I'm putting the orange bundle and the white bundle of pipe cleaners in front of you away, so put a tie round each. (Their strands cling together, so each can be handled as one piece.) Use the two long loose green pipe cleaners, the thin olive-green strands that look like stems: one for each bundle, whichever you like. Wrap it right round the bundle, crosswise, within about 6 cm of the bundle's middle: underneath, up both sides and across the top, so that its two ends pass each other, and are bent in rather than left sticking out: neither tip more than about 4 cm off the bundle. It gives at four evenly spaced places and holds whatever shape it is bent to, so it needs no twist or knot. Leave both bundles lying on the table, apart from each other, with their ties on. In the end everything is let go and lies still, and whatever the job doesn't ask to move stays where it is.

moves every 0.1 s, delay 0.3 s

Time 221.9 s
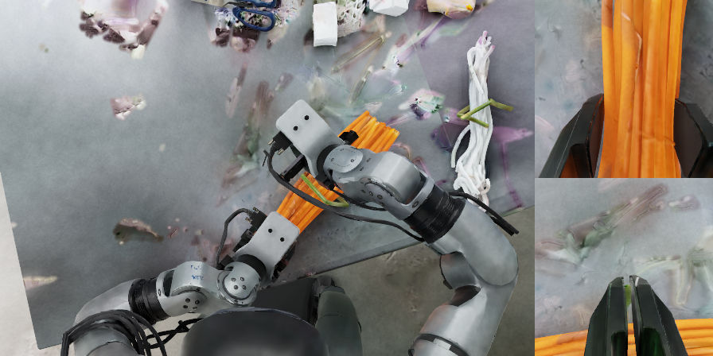C580 R514690295452575545572504570003e564648249 L507709267540574553579501439042e447678233

R503493494517496516498
R504493494517496516498
R504495494517496516498
R505494495517496516498
R505494496517496516498
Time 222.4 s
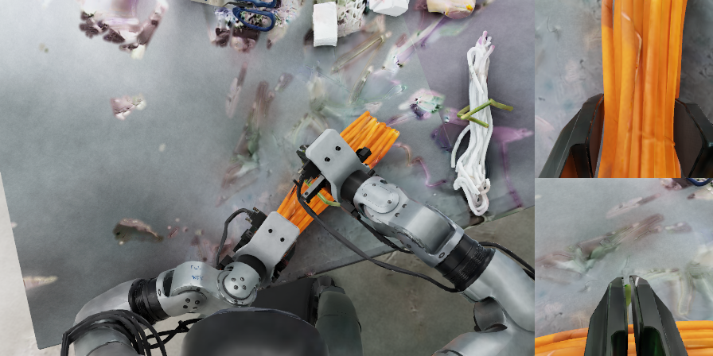C580 R516690292437553557569505572003e573653237 L507709267540574553579501439042e447678233

R503494498513497510498
R503494498512498509498
R503495496512497510498
R503496496511498511498
R504497496512497511498
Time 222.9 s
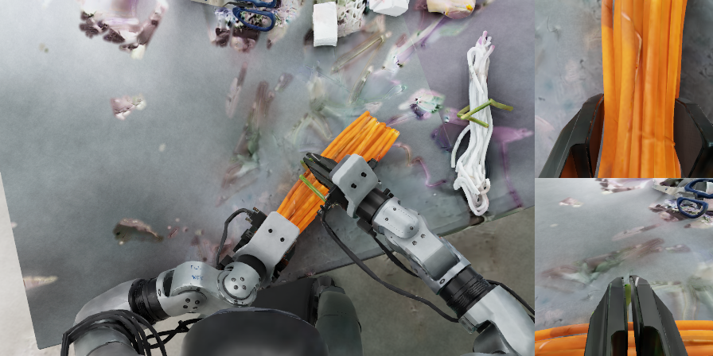C580 R519691290427528562566504575003e574660227 L507709267540574553579501439042e447678233

R505498495512497512498
R505499494511498511498
R504500495507499505498
R503500496503499501498
R500501496
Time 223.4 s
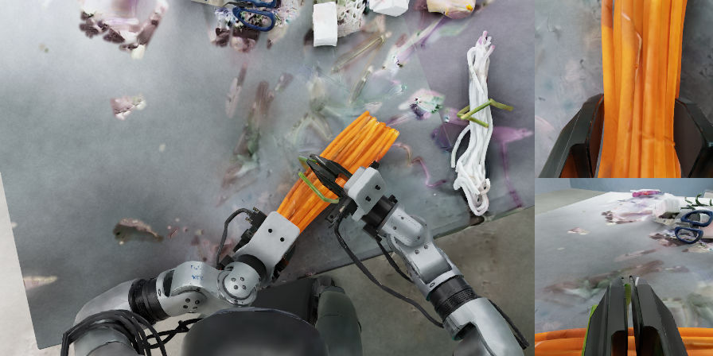C580 R520691289422502563563504577003e570666224 L507709267540574553579501439042e447678233

R500501496
R500502496
R499501496
R499501497
R499501498
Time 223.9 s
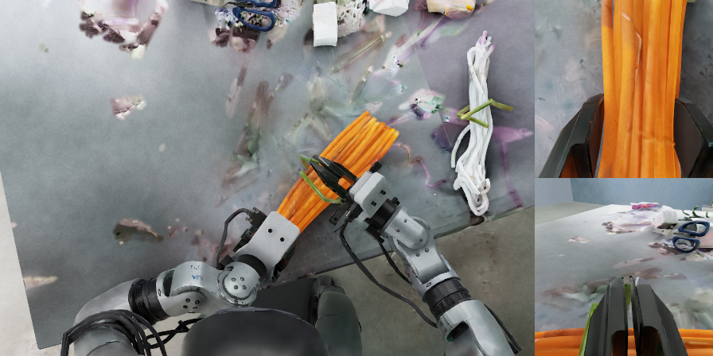C580 R521691289422499563563502578003e569668223 L507709267540574553579501439042e447678233

R499501498
R499501498
hold
hold
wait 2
R500501500500500500514
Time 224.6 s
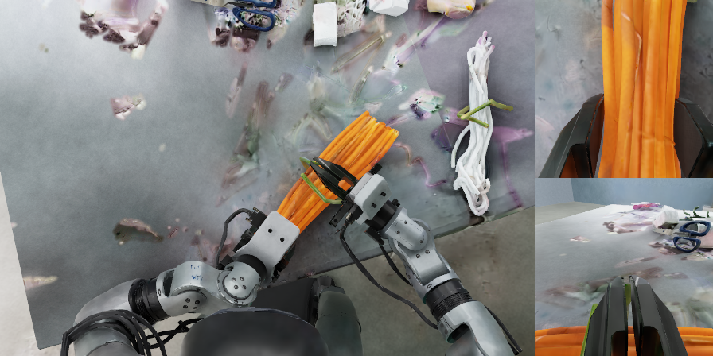C580 R520691288422500562562502578003e569668223 L507709267540574553579501439042e447678233

R500501500500500500512
R500500500500500500509
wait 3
R500501501495501494500
R500502501490501487500
R498502500486500482500
R496501499484500483500
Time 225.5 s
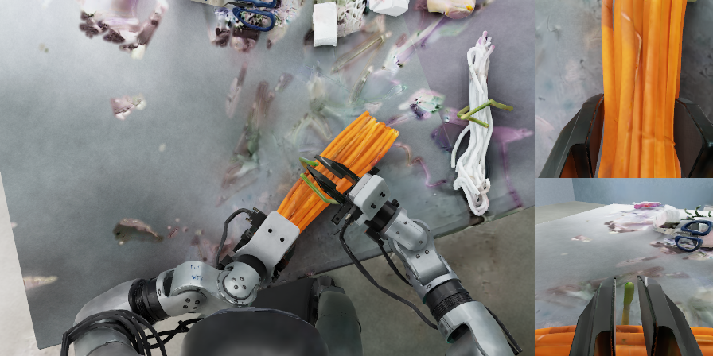C580 R521691288422501562562502578013e570667223 L507709267540574553579501439042e447678233

R496502499483501483500
R497503498483501483500
R497503498484501483500
R500506497483501482500
R501506497483501482500
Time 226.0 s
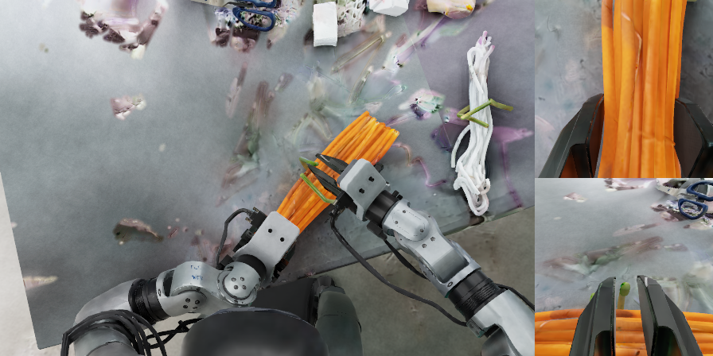C580 R521691289426533559563501578013e576657227 L507709267540574553579501439042e447678233

R502506497483502481500
R503506496483502481500
R502506495482502481500
R503505496487502488500
R505505497492502494500
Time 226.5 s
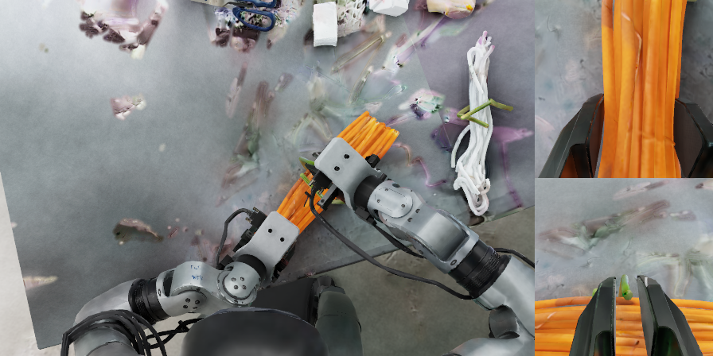C580 R520690289439563548563501577013e575649237 L507709267540574553579501439042e447678233

R505502499498502498500
R502499502
R501498502
R500497502
R500497502
